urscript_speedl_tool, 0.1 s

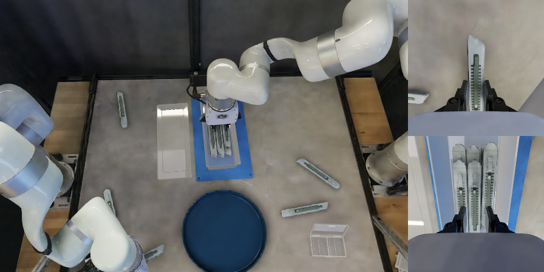R 46 891 461, 1 100 0, 100 -1 8, 27. L -189 928 59, -1 100 0, 44 1 -90, 22. Camera 978, -1 90 43, 100 1 0

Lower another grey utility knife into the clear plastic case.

speedl(in_tool([0.001, -0.007, -0.014, 0.00, 0.00, 0.00]), a=5) # right
rq_move(181) # right
speedl(in_tool([-0.002, 0.005, -0.015, 0.00, 0.00, 0.00]), a=5) # left
rq_move(255) # left
